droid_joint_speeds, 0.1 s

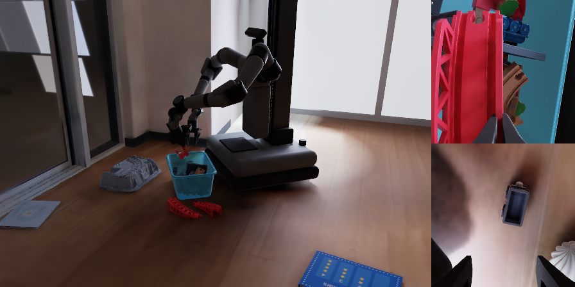R joints -24 77 -63 -124 32 41 -10, 321 -227 154, 11 21 -97, 82 -57 -3, 42. L joints -52 28 -65 -89 6 48 -75, 441 36 245, -38 -25 -89, -92 0 39, 3. Torso joints 32. Base. Camera 885 1775 908, -31 -89 -34, -94 33 0

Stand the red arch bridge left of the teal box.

[-0.34, -0.60, -0.25, -0.07, -0.80, 0.77, -0.54, 0.52, 0.29, 1.40, 0.00, -1.22, 0.46, -0.38, 0.84, 1.00, 0.000, 0.000, 0.000, 0.00]
